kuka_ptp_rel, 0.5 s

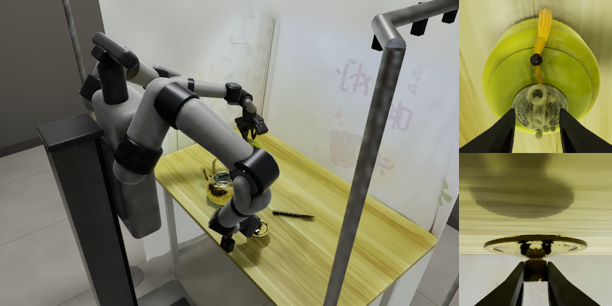R joints -55 57 -121 -108 -107 36 -44, 309 -184 60, 74 5 -67, -6 100 0, 18. L joints -48 26 -48 -69 -30 18 -77, 559 177 117, 1 -1 -100, -99 13 -1, 36. Camera -281 -845 945, 48 67 -56, 81 -59 0

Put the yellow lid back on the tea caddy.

R: GRIP(0.0)
L: PTP_REL {A1 -0.53, A2 0.67, A3 -0.02, A4 -0.87, A5 0.44, A6 0.22, A7 -0.56}
L: GRIP(38.1)
